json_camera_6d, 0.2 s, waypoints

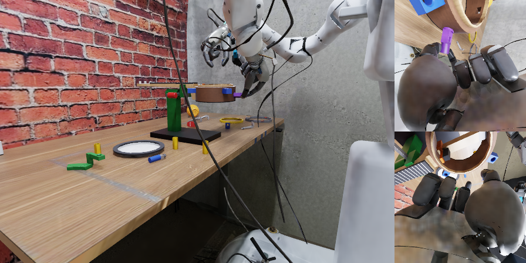R 76 -253 839, 11 99 -3, 99 -11 10, 32, tips -66 -142 229, -62 -182 228, -30 -140 134, -6 -137 139, 10 -146 127. L 177 -132 831, -46 59 66, 60 -35 72, 15, tips -56 158 215, -55 182 216, -28 153 120, -7 157 116, 12 161 110. Camera 242, 0 -98 -22
{"right": {"position": [0.076, -0.253, 0.839], "rotation": [-0.099, 0.044, 0.994, 0.989, -0.108, 0.103], "gripper": 0.032, "thumb": [-0.066, -0.142, 0.229], "index": [-0.062, -0.182, 0.228], "middle": [-0.030, -0.140, 0.134], "ring": [-0.006, -0.137, 0.139], "little": [0.010, -0.146, 0.127]}, "left": {"position": [0.177, -0.132, 0.831], "rotation": [-0.657, -0.730, 0.191, 0.596, -0.348, 0.723], "gripper": 0.015, "thumb": [-0.056, 0.158, 0.215], "index": [-0.055, 0.182, 0.216], "middle": [-0.028, 0.153, 0.120], "ring": [-0.007, 0.157, 0.116], "little": [0.012, 0.161, 0.110]}}

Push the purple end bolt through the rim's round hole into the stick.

{"right": {"position": [0.076, -0.254, 0.839], "rotation": [-0.100, 0.046, 0.994, 0.989, -0.104, 0.105], "gripper": 0.034, "thumb": [-0.066, -0.143, 0.229], "index": [-0.061, -0.181, 0.228], "middle": [-0.030, -0.140, 0.134], "ring": [-0.006, -0.137, 0.139], "little": [0.010, -0.146, 0.127]}, "left": {"position": [0.171, -0.135, 0.834], "rotation": [-0.677, -0.714, 0.177, 0.608, -0.406, 0.682], "gripper": 0.000, "thumb": [-0.056, 0.158, 0.215], "index": [-0.055, 0.182, 0.216], "middle": [-0.028, 0.153, 0.120], "ring": [-0.007, 0.157, 0.116], "little": [0.012, 0.161, 0.110]}}
